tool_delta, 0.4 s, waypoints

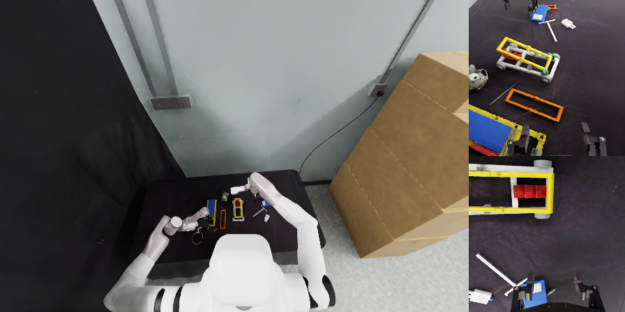R 103 1096 633, 2 97 22, -6 -22 97, 56. L -158 1086 441, 71 64 30, 39 0 -92, 71. Camera 1181, -2 74 67, 100 3 0

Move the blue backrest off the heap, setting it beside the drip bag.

R448498496505499488500
